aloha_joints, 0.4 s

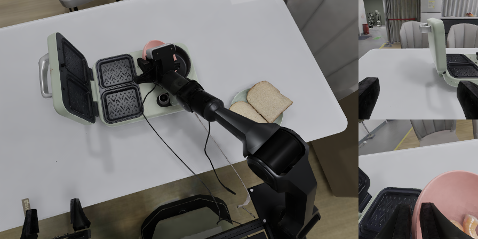R joints 29 122 -88 0 -10 21, 548 -3 148, 83 44 -35, 33 -88 -34, 8. L joints 0 -1 3 5 5 -4, 184 289 182, 100 -2 -4, -2 -100 -4, 83. Camera 146 -15 763, 30 -7 -95, -25 -97 -1
[0.004, -0.023, 0.056, 0.092, 0.081, -0.077, 1.00, 0.507, 2.124, -1.538, -0.008, -0.178, 0.370, 0.09]

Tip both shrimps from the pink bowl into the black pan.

[0.004, -0.023, 0.056, 0.092, 0.081, -0.077, 1.00, 0.501, 2.078, -1.541, 0.020, -0.226, 0.355, 0.00]
